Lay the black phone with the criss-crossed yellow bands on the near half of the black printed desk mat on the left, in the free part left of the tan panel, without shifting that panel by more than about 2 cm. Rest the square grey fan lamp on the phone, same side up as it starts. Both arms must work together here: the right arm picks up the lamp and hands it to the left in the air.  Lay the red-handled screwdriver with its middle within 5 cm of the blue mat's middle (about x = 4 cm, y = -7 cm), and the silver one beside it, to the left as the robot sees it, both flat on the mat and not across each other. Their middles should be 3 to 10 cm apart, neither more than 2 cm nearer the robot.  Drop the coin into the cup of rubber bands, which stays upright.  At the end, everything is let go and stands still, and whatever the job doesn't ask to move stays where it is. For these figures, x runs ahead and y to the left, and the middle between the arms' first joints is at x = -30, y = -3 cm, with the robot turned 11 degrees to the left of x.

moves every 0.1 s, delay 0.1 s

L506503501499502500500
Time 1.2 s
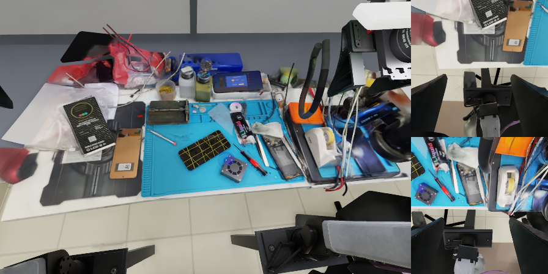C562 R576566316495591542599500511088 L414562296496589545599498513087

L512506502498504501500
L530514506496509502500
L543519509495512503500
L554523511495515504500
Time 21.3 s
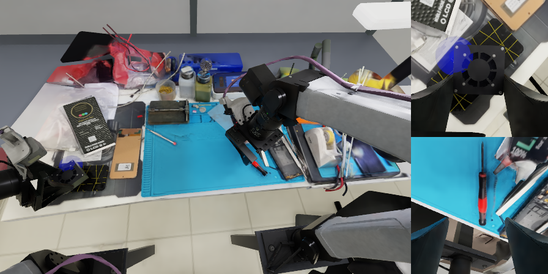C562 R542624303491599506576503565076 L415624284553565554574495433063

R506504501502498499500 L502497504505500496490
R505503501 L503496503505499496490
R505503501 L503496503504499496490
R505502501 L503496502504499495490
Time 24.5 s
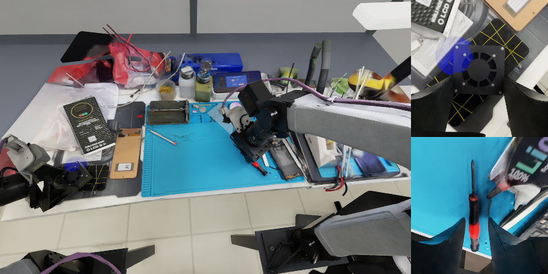C562 R543635306490599510575500566031 L416629285555560558574496433063

R500505497497501499500 L498501500
R500503498
hold
hold
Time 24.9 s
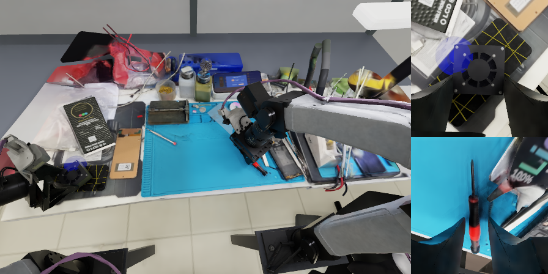C562 R544636305491599509575501566031 L415629286555560558574497433063

hold
hold
R500501499499500499470 L500501499499500501522
R500501500500500500470 L499501499499500501522
R498501498499500501487 L500501499499500501519
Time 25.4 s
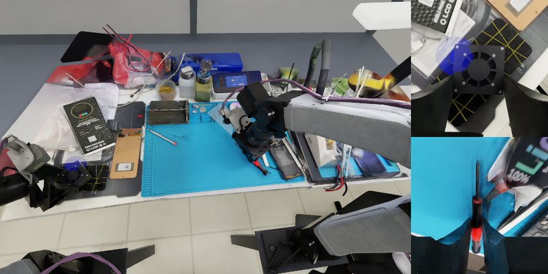C562 R544636306493599509576500565014 L415629285555560558574497433074

R498501498499500501487
R497498500500500501487 L500499500
R496495502501500502490
R493486504 L499496502
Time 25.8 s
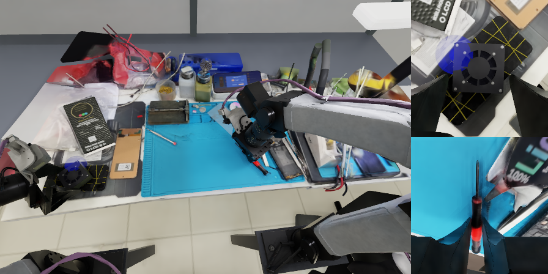C562 R544636306493599509576500565014 L415630285554561558574497433084

R490477505503500503490 L497494503501500501500
R481470511504500503490 L494489504
R474466516505499503490 L492483504503500503500
R460471524505499503490 L488476504504500504500
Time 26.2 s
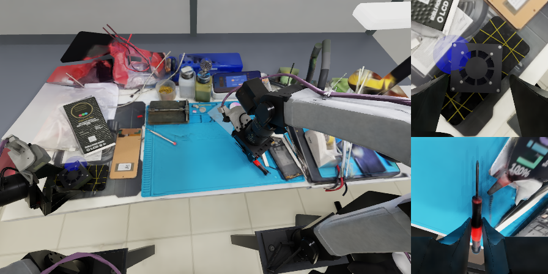C562 R542632305493600507576501564014 L416629285555561557574495433084

R453480528504500502490 L485471504505500505500
R452490527502501501490 L484470504505501506500
R454493526 L485472504505501506500
R465500522503502500490 L487476504505501506500
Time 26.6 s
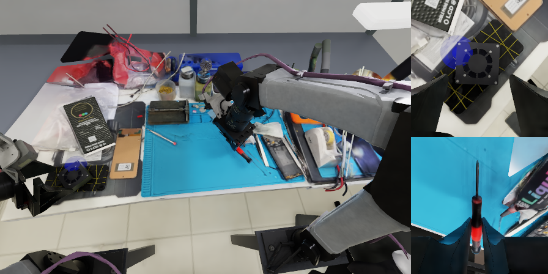C562 R528629313492599506575502566014 L414622284555561557574495433084

R475505517503501500490 L488480503505501505500
R486509510503501500490 L490484503504501505500
R491509508504500501490 L491488505504501505500
R493506508505500502490 L493490505503501504500
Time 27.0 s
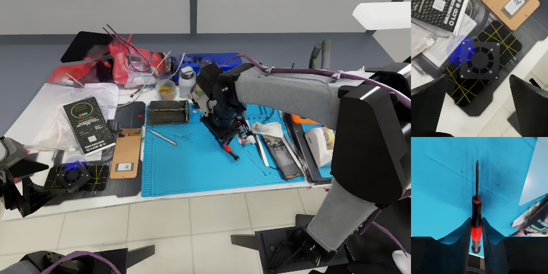C562 R521634316493600504576503565014 L412619283555561558574497433084

R497506503503499500490 L493490504503500504500
R500505500 L494491504503500504500
R500504500 L494491504503500503500
L495493504502500503500
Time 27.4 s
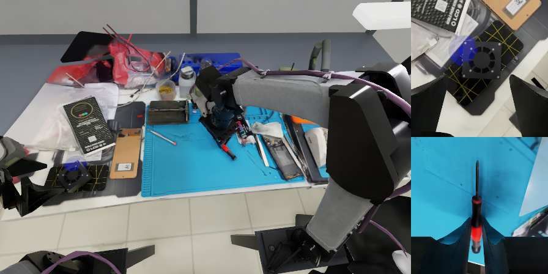C562 R520636317492599506577503564014 L412618284554561558574499433084

L497496502
L499498501
hold
hold
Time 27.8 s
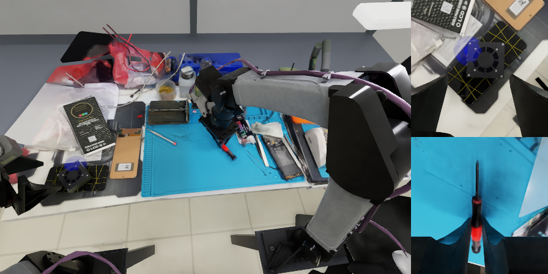C562 R520636317492599506577502564014 L411616284553561559574501433084

hold
hold
hold
R500499500501500500520
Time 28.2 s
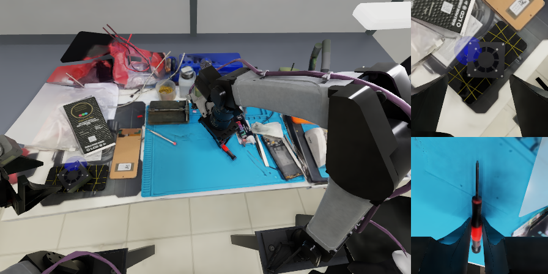C562 R520636317492599507576501564014 L411616284553561559574501433084

R500499500501500501520
R500499501501500501516
R502498502
R500491504502500501500
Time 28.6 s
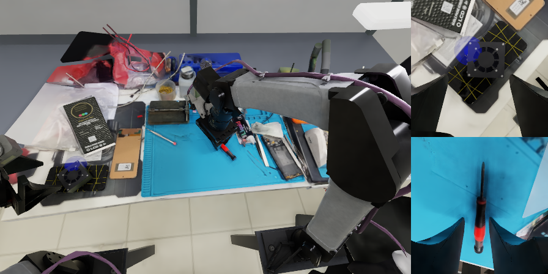C562 R519636317492599507576502565033 L411616284553561559574501433084

R499484507503500501500
R497471511505501503500
R494458515507501504500
R487445531515504510500
R481438545523507515500
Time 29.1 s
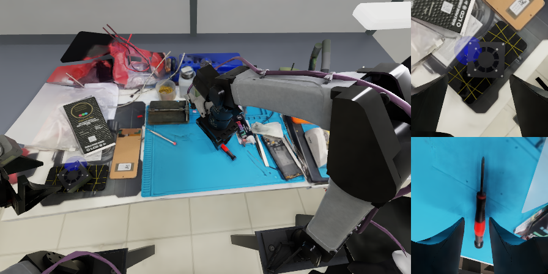C562 R519634317492599507576501565033 L411616284553561559574501433084

R477440561532512520500
R476446569536515523500
R481463566535517523500
R488481557531517521500
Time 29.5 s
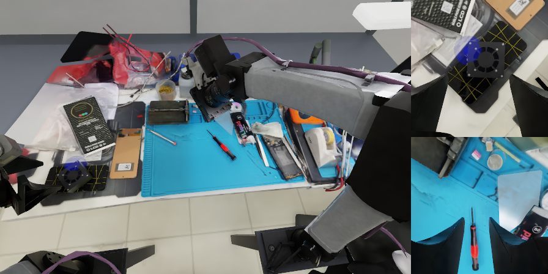C562 R508620338471585544581498558033 L411616284553561559574501433084

R495500542522515516500
R500510532515513511500
R504521519507509506500
R507530509501507501500
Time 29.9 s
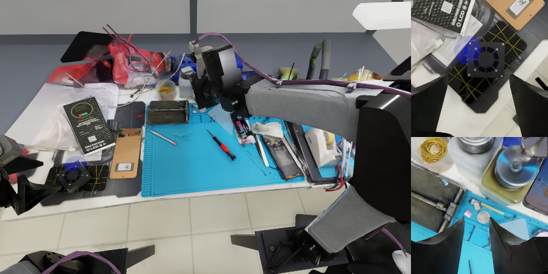C562 R502619353462561570588500548033 L411616284553561559574501433084

R508525504498505500500
R506513505499504500500
R505502506
R504498506
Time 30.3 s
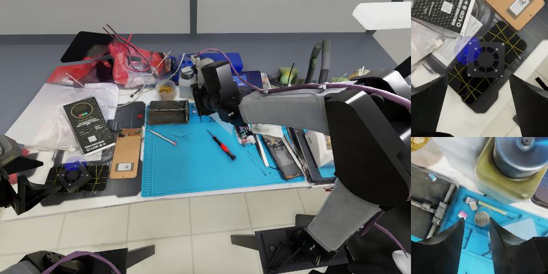C562 R503628353464562570589500545033 L411616284553561559574501433084

R504497506
R504497506
R504497506
R504497506
R504497505
R502497504
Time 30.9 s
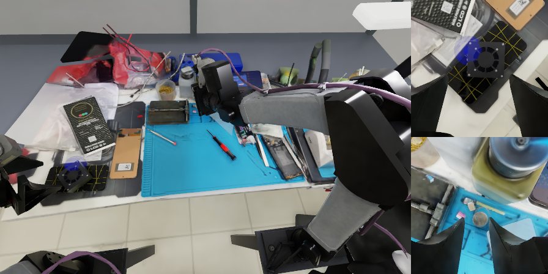C562 R504628354465562571590500544033 L411616284553561559574501433084

R500497503
R499497503
R499497503
R498496502
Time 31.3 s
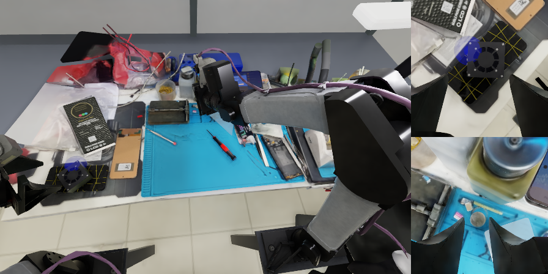C562 R505628354466562571590501543033 L411616284553561559574501433084

R498496502
R498496502
R499498501
hold
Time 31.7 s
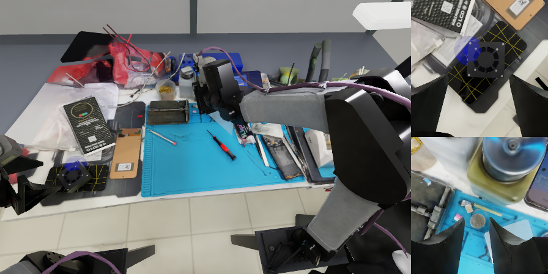C562 R504627355466561571590501543033 L411616284553561559574501433084

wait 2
R501502499
R501503499
R502508499
R503512499
R503516499
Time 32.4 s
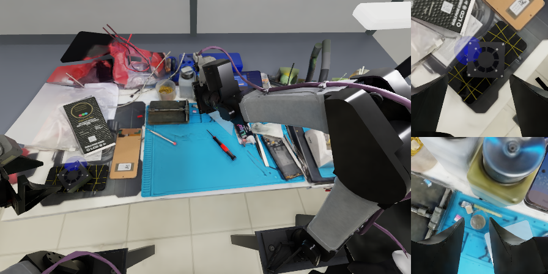C562 R504627355466561572590501543033 L411616284553561559574501433084

R504519497
R504519494
R505518493
R504514493
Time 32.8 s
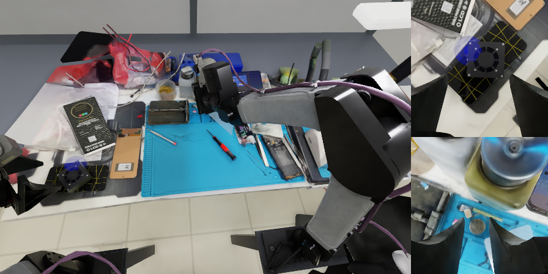C562 R504629356466560572591501542033 L411616284553561559574501433084

R504512493
R504511493
R504511493
R504511494
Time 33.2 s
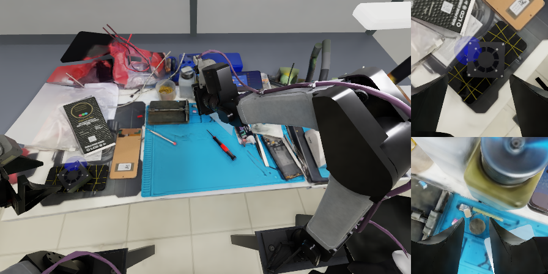C562 R504630356466560572591501542033 L411616284553561559574501433084

R503509495
R502505497
R501502498
hold
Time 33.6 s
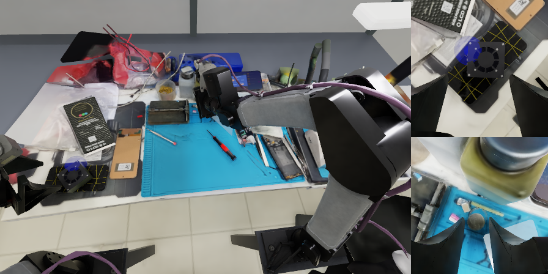C562 R505633354466562571591501542033 L411616284553561559574501433084

hold
hold
R500501500500499500495
R500504500500499500495
R500506500500499500495
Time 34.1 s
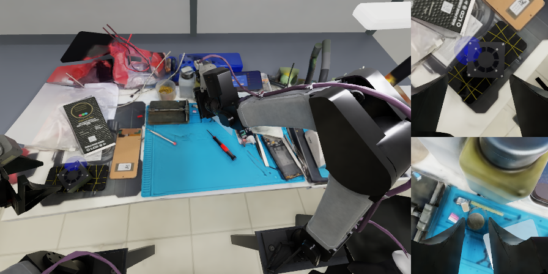C562 R505633355466561571591501542030 L411616284553561559574501433084

R500508499500499500495
R500507499500499499495
R500506498499499499495
R500506498498499499495
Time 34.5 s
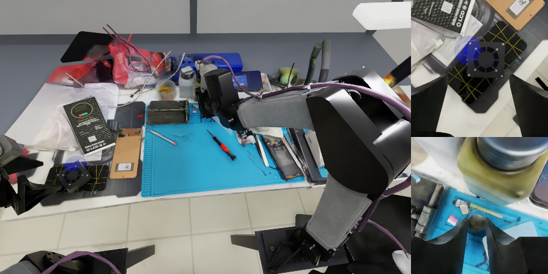C562 R505633355466560572591501542024 L411616284553561559574501433084

R500506498498499499495
R500506498499499499495
R500506498499499499508
R500504498
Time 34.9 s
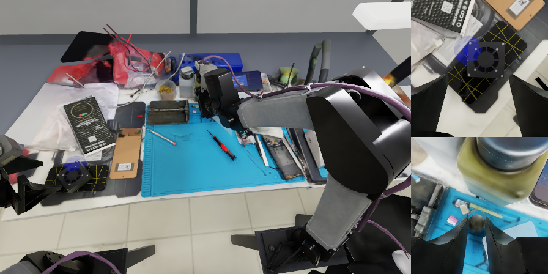C562 R505633355466560573591501542023 L411616284553561559574501433084

R500502498
R499490499501500501500
R498479501503500502500
R497467502506500504500
R496455503508500505500
R496451504509500506500
R496452505509500506500
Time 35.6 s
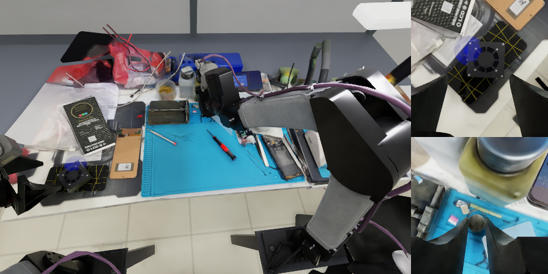C562 R505630355465558573591501542023 L411616284553561559574501433084

R497463503507500505500
R497471502505500504500
R497474502505500503500
R498474502505500503500
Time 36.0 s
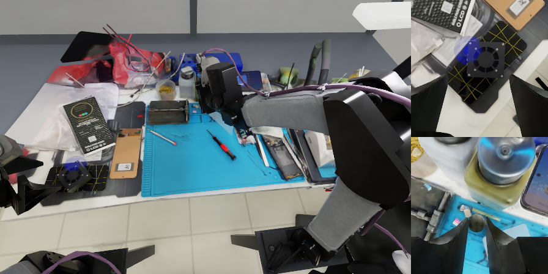C562 R504626356464556575590502543023 L411616284553561559574501433084

R498474502505500503500
R498474502505500503500
R498478502504500503500
R499487501
R499496500
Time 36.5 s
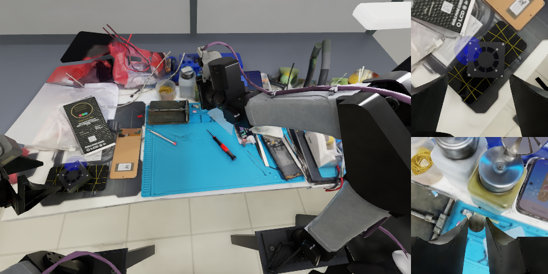C562 R504620357462552577590502543023 L411616284553561559574501433084

hold
hold
R496496499499502502490
R493493498497503504490
R480484499494508511490
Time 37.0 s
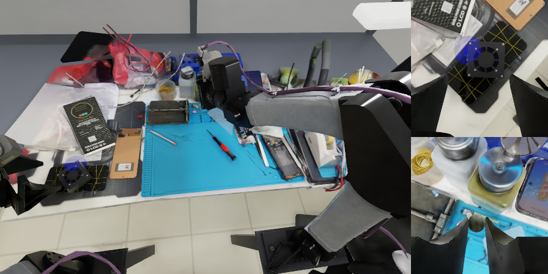C562 R504621356463553576591503542023 L411616284553561559574501433084

R468472502492512519490
R452465506491517526490
R445470507488521529490
R447483513487521527490
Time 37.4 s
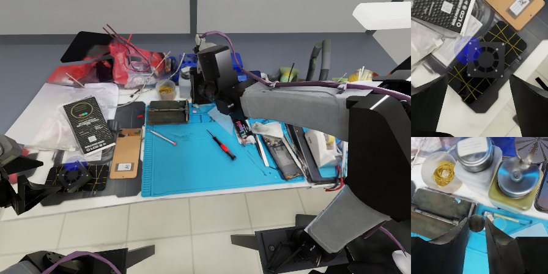C562 R495613355462554575592521532022 L411616284553561559574501433084

R451499518486520523490
R461513525489515515490
R467515531493511509490
R473515532496507504490
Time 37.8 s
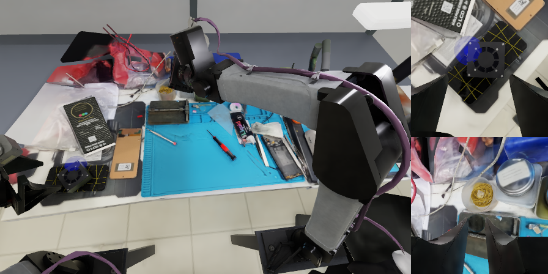C562 R480608361462555575589543514022 L411616284553561559574501433084

R477515531498505502490
R483514524499503501490
R488515518
R493515511
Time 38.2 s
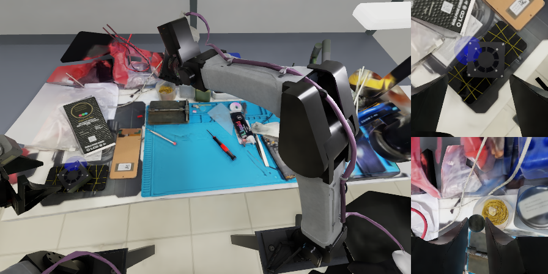C562 R473609369462555575588547510022 L411616284553561559574501433084

R495514507
R496515505
R496516504
R497516504
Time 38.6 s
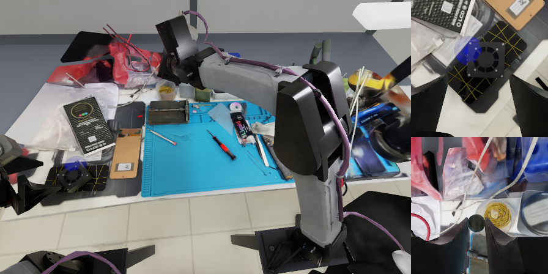C562 R472609370462554575588547510022 L411616284553561559574501433084

R497516504
R498514503
R499508502
hold
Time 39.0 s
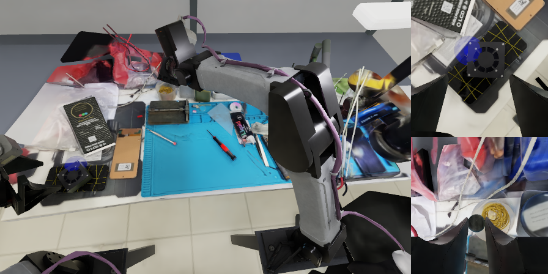C562 R472613370463556574588546509022 L411616284553561559574501433084

R500497502
R500498501
hold
hold
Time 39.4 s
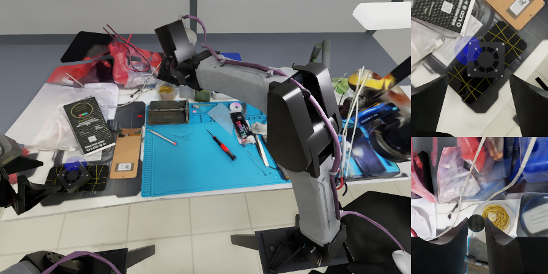C562 R472612371464555575588546508022 L411616284553561559574501433084

hold
R500501499500500500514 L500500500500500499460
R501501499500500500513 L500500500500500499460
R501501500500500500509 L499500500501500500460
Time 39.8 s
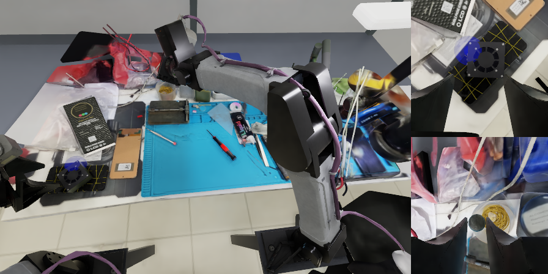C562 R472612371464555575588546508030 L411616284553561559574501433056

L500500500501500500481
R500496499 L500500500500500500489
R500491499501500501500
R504485493502500502500
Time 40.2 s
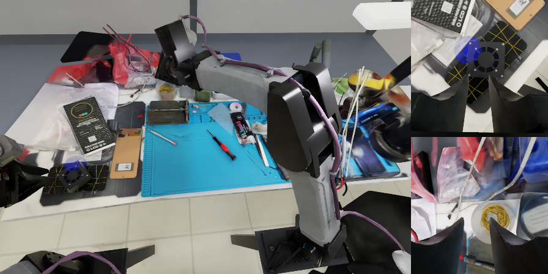C562 R472613371464555575588546508034 L411616284553561559574501433027

R508480488503500502500
R518479475503500502500
R524472466504500503500
R533467459504500503500 L505500503500503501500
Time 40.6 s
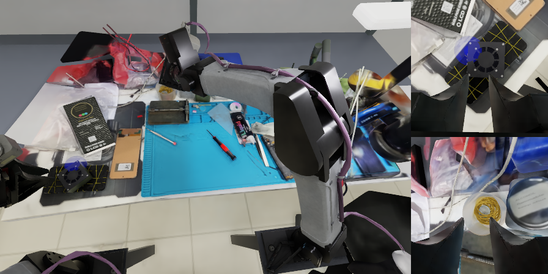C562 R476615366465557574589545508034 L411616284553561559574501433027

R538469457503499502500 L510500506500506503500
R547472457502499499500 L527501515498514509500
R553474459501498498500 L542501522497522515500
R557475460501497496500 L556503525493527519500
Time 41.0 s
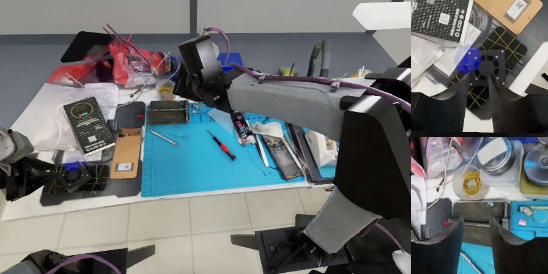C562 R489609352465557575589545508034 L416616289555564554565508424027

R562476462500497495500 L559506524490528522500
R562479461498495492500 L558507527489528525500
R560481460497494490500 L553506531491527527500
R559482460496492488500 L551509532492526528500
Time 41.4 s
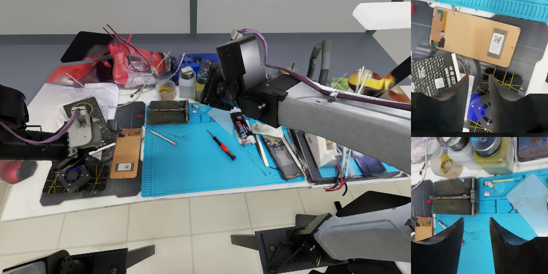C562 R510603339470562572592538506034 L439615299556578527526515404027

R558483460496491486500 L549509534493527530500
R558484461495491486500 L549508534494529530500
R557484461495490485500 L549508536496530530500
R557485461495490485500 L544511535499529528500
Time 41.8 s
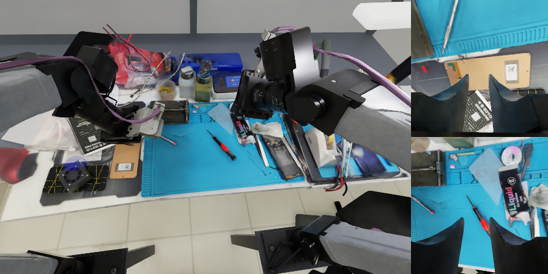C562 R531598326478573564597524506034 L461616311539592502486508401027

R556483462496489485500 L539513533501528525500
R552481467498490487500 L523519524501520519500
R547479472499489488500 L512523517502514514500
R532480481501490492500 L501520508501507510500
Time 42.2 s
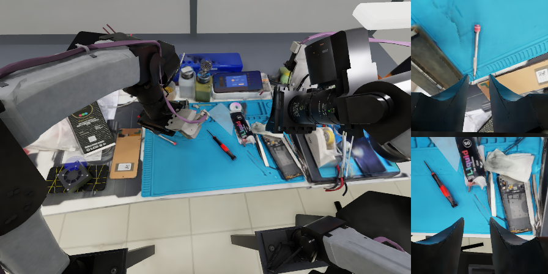C562 R551596312489583554599507509034 L475620320519598492459500409027

R521483488503491494500 L499516504501504507500
R509487494503492497500 L499510502501503504500
R503490497503494499500 L500509502501502504500
R500491499503496501500 L500509500500502504500
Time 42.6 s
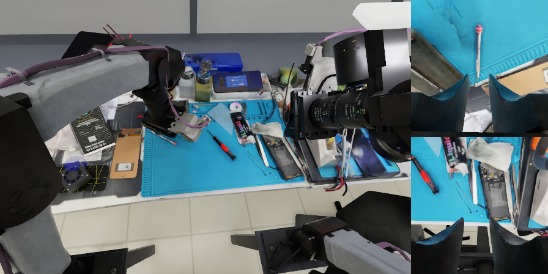C562 R559594308493585552599500514034 L475623321514599492456499410027

R499491498503497502500 L500509499500502504500
R499491498503498502500 L500509499500502503500
R499491498503498502500 L500509499500502503500
R499492499502498502500 L499509497499501503500
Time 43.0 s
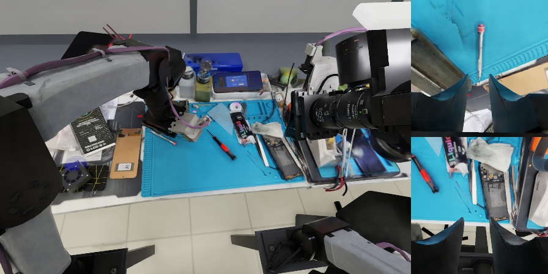C562 R559593308492584553599500516034 L475623322513599493455500411027

R499495500 L499508497498501503500
R499499500 L498505497
L499503498
L499500498
